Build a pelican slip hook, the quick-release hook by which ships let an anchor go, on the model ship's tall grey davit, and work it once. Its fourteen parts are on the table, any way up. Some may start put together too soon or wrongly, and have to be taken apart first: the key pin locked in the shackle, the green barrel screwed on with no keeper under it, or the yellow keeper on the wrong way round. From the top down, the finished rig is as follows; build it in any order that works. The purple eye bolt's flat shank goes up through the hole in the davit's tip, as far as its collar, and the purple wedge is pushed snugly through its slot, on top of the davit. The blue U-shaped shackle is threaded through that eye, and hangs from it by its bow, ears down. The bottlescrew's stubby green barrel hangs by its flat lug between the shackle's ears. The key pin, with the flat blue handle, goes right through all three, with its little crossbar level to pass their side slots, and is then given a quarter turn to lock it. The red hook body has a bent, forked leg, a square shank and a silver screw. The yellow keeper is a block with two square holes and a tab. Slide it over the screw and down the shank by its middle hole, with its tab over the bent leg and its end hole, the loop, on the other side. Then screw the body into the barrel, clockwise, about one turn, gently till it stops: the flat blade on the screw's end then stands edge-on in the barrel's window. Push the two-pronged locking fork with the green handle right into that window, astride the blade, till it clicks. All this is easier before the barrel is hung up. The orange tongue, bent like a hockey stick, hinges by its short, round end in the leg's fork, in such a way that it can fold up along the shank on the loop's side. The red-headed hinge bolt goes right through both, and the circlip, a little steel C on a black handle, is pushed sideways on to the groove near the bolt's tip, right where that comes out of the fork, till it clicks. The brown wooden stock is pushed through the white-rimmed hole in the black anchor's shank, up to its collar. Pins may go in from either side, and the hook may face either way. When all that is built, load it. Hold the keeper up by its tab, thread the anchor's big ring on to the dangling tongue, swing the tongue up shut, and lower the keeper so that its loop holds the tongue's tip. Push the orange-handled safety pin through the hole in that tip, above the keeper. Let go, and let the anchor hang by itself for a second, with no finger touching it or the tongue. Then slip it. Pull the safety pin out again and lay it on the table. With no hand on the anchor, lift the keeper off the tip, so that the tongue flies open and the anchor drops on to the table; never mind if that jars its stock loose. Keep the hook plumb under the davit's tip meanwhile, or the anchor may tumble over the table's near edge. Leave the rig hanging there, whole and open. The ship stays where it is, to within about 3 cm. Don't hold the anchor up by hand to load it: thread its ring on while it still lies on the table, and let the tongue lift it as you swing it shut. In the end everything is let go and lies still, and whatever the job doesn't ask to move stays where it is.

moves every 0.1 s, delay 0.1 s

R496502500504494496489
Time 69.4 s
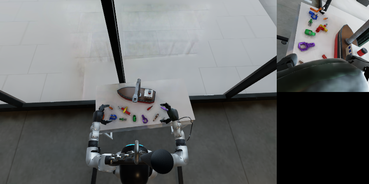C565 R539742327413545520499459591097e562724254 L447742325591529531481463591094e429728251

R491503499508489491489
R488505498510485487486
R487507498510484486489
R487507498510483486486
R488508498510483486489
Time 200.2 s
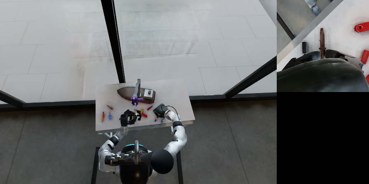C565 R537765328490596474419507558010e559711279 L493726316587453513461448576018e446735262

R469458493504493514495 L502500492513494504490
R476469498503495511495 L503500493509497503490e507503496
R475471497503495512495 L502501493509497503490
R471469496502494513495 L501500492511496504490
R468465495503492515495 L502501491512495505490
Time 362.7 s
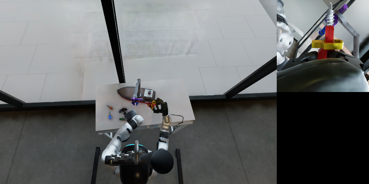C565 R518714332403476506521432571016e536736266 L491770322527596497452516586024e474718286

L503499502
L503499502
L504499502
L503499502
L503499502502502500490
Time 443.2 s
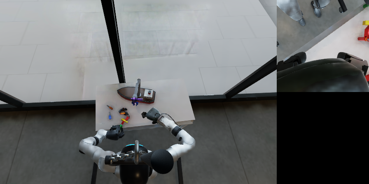C565 R516751316473595481414485548063e566704273 L464763303538558572586505450024e424713269

hold
hold
hold
R485498500
R470497500
R460496500499501500500
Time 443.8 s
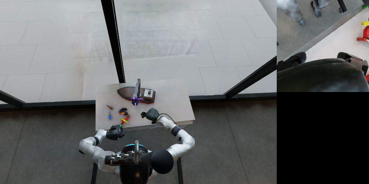C565 R511751316473594481413485547063e564705275 L464763303538558572586505450024e424713269

R476498501
R477499501500503498500
R471499501
R460498500500502499500
R475500501
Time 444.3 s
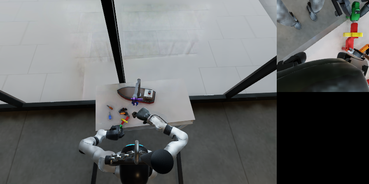C565 R495750315473594480414486549063e557711281 L464763303538558572586505450024e424713269

R477502502500503498500
R472503502
R462503502500502499500
R478504504500503498500
R478508503500502498500
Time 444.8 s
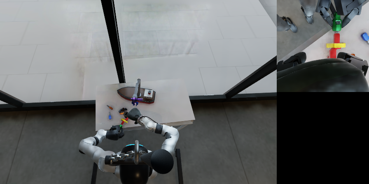C565 R481750315473594479414487550063e546716286 L464763303538559572586505450024e424713269

R476512503
R471513503500502499500
R479512504
R488514503
R495515503
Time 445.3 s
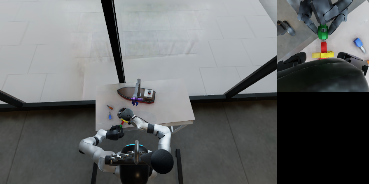C565 R471755315474594478416489552063e536719288 L464763303538559572586505450024e424713269

R498515502
R498513500
R498511499
R498510499
R499510499
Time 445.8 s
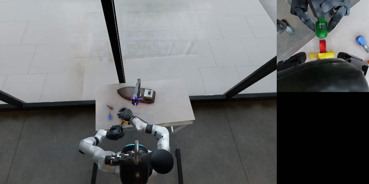C565 R471761316474594479416489553063e534721287 L464763303538559572586505450024e424713269

R499510499
R499509499
R498506498
R499504498
R498502498
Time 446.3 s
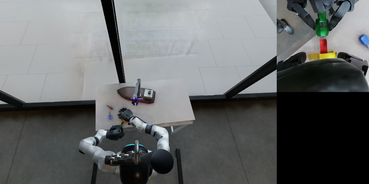C565 R472764317474594479416489553063e533722287 L464763303538559572586505450024e424713269

R498501498
R498501498
R498501498
R499500498
hold
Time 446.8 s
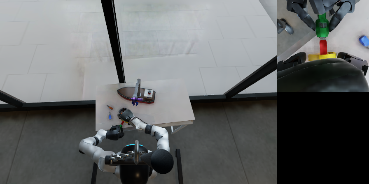C565 R471764316474594480416488553063e533722287 L464763303538559572586505450024e424713269

hold
hold
hold
R500500500500500500460
R500500500500500500460
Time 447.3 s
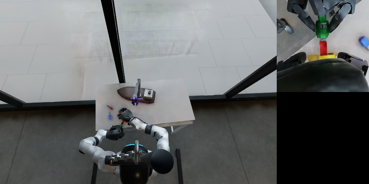C565 R471764316474594480416488552057e533722286 L464763303538559572586505450024e424713269

R500501500500500500460
R501501500500500499460
R501500500500500499460
R501501500500500499460
R497500495
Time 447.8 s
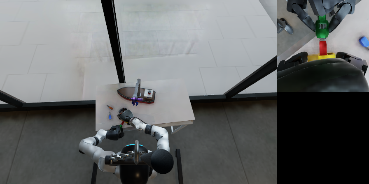C565 R471764316474594480416488552056e533722286 L464763303538559572586505450024e424713269

R495500490
R493500486
R492499484
R493499485
R493499485 L500499500
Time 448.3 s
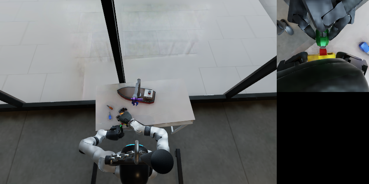C565 R469763311475595480416488552056e532723286 L464764303538559571586505450024e424713269

R494500490 L499499501
R496500494 L498499500
R500500501 L500499503
R503500504 L503499507
R505500508 L505499511
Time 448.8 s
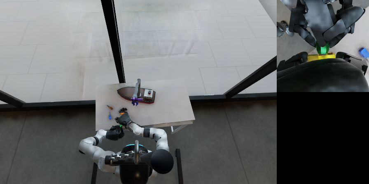C565 R467763309475595480415489552056e531724285 L464764303538559571586505450024e424713270

R506500512 L506499513
R503500509 L504498510
R502499509 L502498510
R502499510 L502497511
R502499510 L502497512
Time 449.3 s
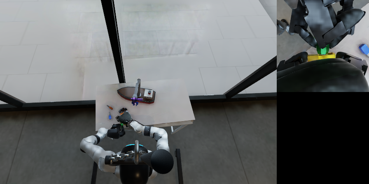C565 R469764313475595480415489551056e532723286 L465764307538560571586505450024e425714271

R501499510 L501497512
R500499510 L500497512
R500499511 L500498512
R500499508 L499497510
R500499505 L500497507
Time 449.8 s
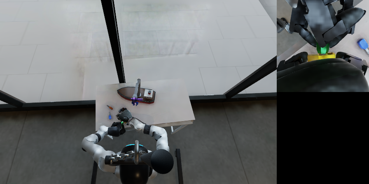C565 R469764316476595480415489551056e531722287 L466764310538560571586505450024e426714273

R500499503 L500497505
R500499502 L500497505
R500499502 L500497505
R500499502 L500497504
R500499502 L501497504
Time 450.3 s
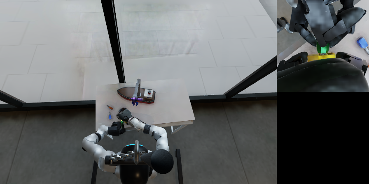C565 R469764316475595480415489551056e531722287 L466764310538560571586505449024e427715273

L501497503
L500498502
L500498501
hold
R500499500500500500519
R500500500500500500519
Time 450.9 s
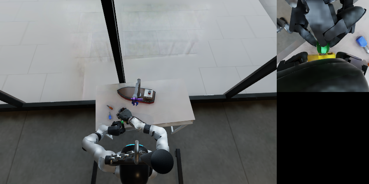C565 R469763317475595480415489552056e531722287 L466764311538559571586505450024e427714273

R500500499500500500515
R500500499500500500509
R500500499500500500507
R500500499500500500506
R500500499500500500506
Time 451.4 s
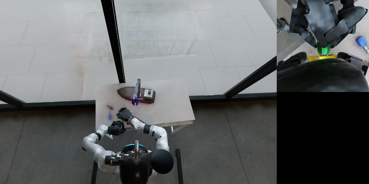C565 R469763317475595480416488552062e531721287 L466763311538559572586505450024e427714273

R500500500500500500505
R500489500500500500505
R500477500500500500505
R500479514500500501505
R504491531500500501505
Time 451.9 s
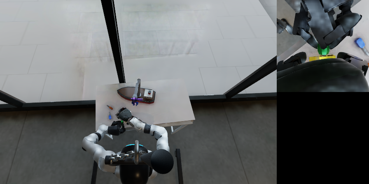C565 R469758317475595480415488552062e530720288 L466763311538559572586505450024e427714273

R507502541499501501505
R508504544499501502505
R505507529499501502505
R504512515499501501505
R505514508501502500505 L502500498
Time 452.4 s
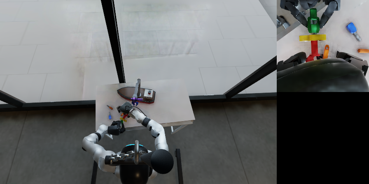C565 R470761329473593477414488550064e526716291 L465763312536559572587506452024e427714273

R506515508502503499500 L502500498
R506510499 L502501498
R505504491
R501498482
R501497481 L499501502
